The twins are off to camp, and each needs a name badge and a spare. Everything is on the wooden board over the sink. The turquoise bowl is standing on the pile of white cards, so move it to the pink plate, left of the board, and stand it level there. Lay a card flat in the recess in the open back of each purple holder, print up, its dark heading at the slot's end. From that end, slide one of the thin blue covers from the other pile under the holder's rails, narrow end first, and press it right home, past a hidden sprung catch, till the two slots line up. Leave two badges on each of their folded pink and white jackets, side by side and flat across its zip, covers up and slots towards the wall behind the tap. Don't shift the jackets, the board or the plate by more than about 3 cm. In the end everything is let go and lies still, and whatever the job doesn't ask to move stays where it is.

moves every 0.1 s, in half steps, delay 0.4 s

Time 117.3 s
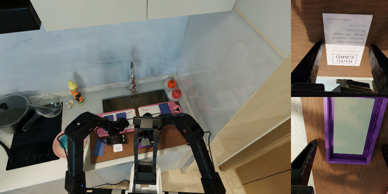C555 R517760346475597495478499598086 L463764339500600500598500518052

R557480513493502530500 L502448502
R553482513493504528500 L504438506
R549484510491504528500 L500458506504532498490
R544486508491502530500 L500480506504566498490
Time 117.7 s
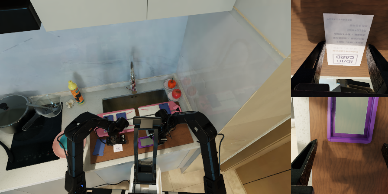C555 R526756348453588490477499597086 L463761338499600498599501517052

R538490506491502528500 L498494502502574500490
R532494506491504528500 L500496500500574500490
R520498503493502516500 L500496500500574500490
R512508499 L500498500500574500490
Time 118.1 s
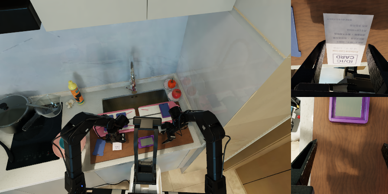C555 R533753350437576486477498597086 L463755339501600500600499493052

R502504500 L520500501500558502490
R500500502 L542502504500540502490
L562502507500534500490
L571502509500528502490
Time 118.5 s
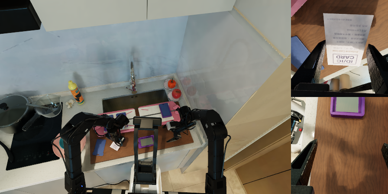C555 R538752351428567485479500598086 L464754340501600499578499438052

L562502507500524502490
L566504507498524500490
L569504509498524502490
L571504509500524502490
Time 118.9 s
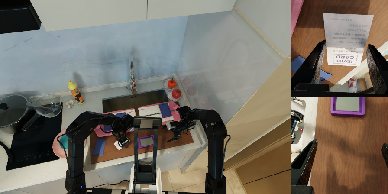C555 R538752351428567485479500598086 L474754341500600500564500423052

L572506506500526502490
L572506508500526502490
L569506509500524500490
L542508504500514502490
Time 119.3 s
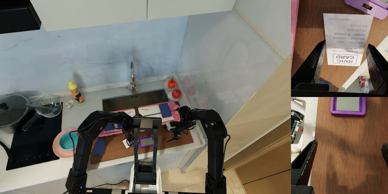C555 R538752351428567484479500598086 L487754343501600500551499414052

L532508502500514502490
L532506502500516502490
L534504504500516500490
L528506503500514502490
